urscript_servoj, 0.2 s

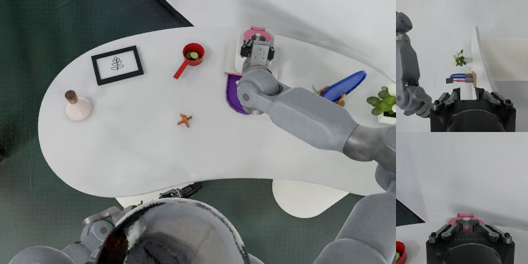R joints -1 57 -61 83 94 -1 55, 734 -170 153, 88 -10 -47, -11 -99 1, 16. L joints 95 -57 -6 -98 88 -24 -32, 291 -11 66, 49 -87 0, 0 0 -100, 31. Camera 2 -20 1143, 39 2 -92, 4 -100 0
servoj([-0.0088, 0.9969, -1.0611, 1.4551, 1.6368, -0.0255, 0.9554]) # right
rq_move(215) # right
servoj([1.6635, -0.9962, -0.1056, -1.7186, 1.5358, -0.4192, -0.5618]) # left
rq_move(177) # left

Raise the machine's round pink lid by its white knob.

servoj([0.0698, 1.0156, -1.0033, 1.4022, 1.8177, -0.2272, 0.9507]) # right
rq_move(255) # right
rq_move(174) # left
